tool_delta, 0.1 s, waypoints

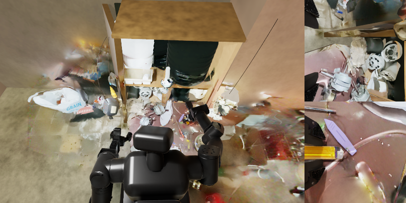R 314 1375 697, -8 96 27, 96 0 29, 26. L -226 1208 524, 9 58 81, 99 2 -13, 82. Camera 1389, 0 83 55, 100 0 0

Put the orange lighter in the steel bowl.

R500500500500500500474
